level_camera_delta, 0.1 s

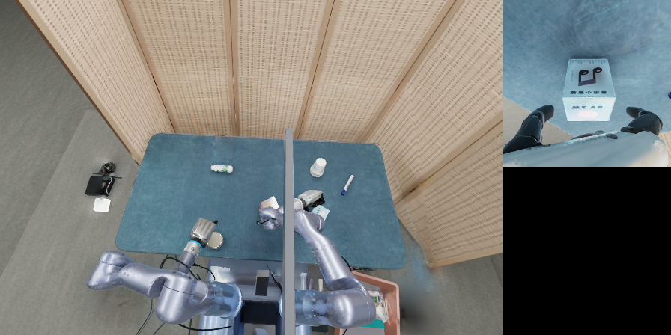R 320 1103 415, 42 87 -26, 54 -1 84, 90, tips -2 79 136, -9 154 141, -21 78 98, -34 85 78, -49 82 68. L -173 1115 289, 4 100 4, 37 -5 93, 96, tips -11 70 140, -2 153 141, 12 80 93, 28 85 80, 45 83 72. Camera 1208, 1 87 50, 100 -2 0

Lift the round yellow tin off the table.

R500500500500500500507t500501500i500499500 L507504497498501501500
